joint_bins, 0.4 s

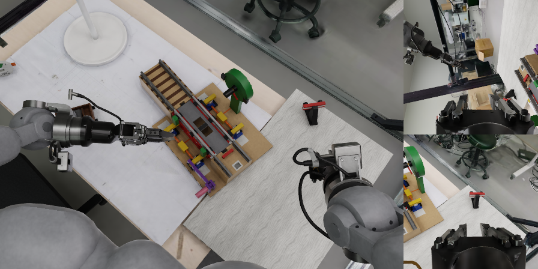R joints 76 69 -114 125 133 -7 28, 469 -4 246, 55 29 -78, 67 -71 21, 24. L joints -26 32 98 -115 66 -32 -51, 277 286 249, 62 -77 -13, 6 21 -98, 38. Camera 91 35 1016, 29 24 -93, 64 -77 0

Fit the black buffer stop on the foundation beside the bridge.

128 128 128 128 128 128 128 72 176 121 72 128 118 139 138 111
